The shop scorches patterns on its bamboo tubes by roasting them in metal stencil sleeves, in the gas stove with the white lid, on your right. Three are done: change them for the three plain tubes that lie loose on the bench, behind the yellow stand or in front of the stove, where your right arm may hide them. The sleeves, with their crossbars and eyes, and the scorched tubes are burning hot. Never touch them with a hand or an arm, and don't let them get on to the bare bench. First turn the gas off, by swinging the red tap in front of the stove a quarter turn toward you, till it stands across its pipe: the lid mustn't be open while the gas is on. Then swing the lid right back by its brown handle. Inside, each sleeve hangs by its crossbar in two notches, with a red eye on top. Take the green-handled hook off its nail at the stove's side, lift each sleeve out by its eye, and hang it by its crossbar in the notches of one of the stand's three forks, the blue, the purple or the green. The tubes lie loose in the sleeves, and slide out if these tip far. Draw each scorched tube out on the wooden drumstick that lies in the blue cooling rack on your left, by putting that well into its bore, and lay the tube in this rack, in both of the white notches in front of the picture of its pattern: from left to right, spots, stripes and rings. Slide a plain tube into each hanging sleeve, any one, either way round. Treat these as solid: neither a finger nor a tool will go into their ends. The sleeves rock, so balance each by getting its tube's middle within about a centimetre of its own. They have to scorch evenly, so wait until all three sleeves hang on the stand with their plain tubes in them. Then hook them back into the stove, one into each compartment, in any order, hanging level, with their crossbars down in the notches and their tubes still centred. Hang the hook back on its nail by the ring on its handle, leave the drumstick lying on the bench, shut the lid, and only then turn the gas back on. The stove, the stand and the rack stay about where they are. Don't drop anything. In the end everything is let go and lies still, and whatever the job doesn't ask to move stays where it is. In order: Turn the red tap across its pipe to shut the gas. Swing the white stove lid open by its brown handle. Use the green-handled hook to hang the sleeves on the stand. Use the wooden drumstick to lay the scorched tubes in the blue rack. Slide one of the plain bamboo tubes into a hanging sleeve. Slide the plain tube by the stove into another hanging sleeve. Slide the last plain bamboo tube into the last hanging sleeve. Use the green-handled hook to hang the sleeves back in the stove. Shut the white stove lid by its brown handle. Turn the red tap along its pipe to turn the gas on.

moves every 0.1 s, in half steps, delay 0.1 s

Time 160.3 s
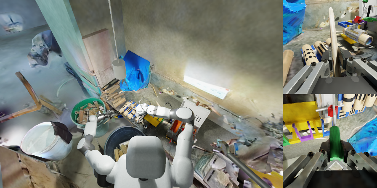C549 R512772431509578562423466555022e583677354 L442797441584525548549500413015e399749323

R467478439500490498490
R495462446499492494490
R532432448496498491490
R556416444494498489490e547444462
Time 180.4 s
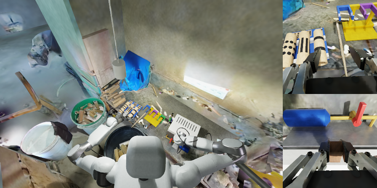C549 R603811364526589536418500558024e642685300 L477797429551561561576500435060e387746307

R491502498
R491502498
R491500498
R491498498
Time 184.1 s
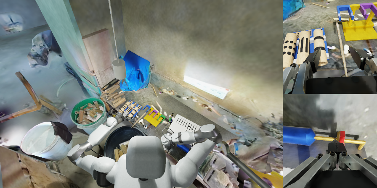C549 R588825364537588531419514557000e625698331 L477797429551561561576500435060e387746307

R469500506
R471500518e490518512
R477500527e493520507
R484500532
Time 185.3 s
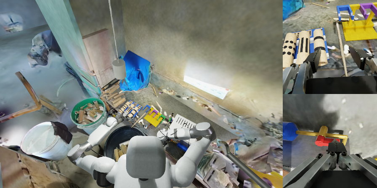C549 R581825374537588531419514557000e621701336 L477797429551561561576500435060e387746307

R499500506
R499500504
R499500504
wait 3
R500490488502500500514
R499480474502500500506
R487452468498498500523
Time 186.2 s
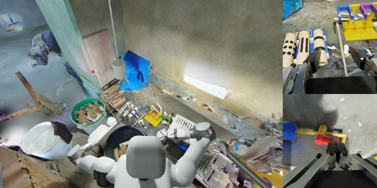C549 R581823373537587532419513557007e621699336 L477797429551561561576500435060e387746307

R476428472498498500518
R465412481500498502540
R461408481500498502530
R471432490502498502527
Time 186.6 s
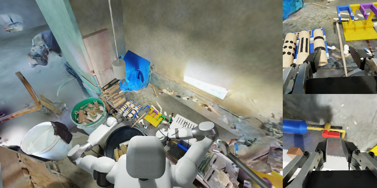C549 R576807368537588531419514557047e622693334 L477797429551561561576500435060e387746307

R480456494502498502513
R493482493500500500507e487472507
R496494499e487478509
R504498497
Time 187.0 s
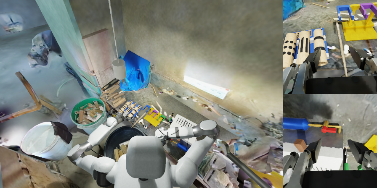C549 R573802368536587532418513556060e621688334 L477797429551561561576500435060e387746307

R503500495
hold
hold
hold
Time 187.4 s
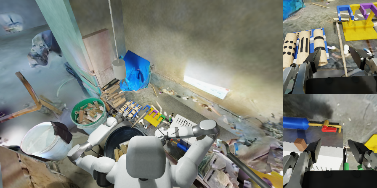C549 R573802367536587532418513556060e621687334 L477797429551561561576500435060e387746307

hold
hold
hold
hold
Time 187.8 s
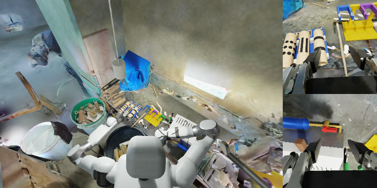C549 R573802367536587532418513556060e621687334 L477797429551561561576500435060e387746307

hold
hold
hold
hold
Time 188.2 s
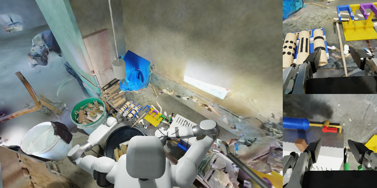C549 R573802367536587532418513556060e621687334 L477797429551561561576500435060e387746307

done
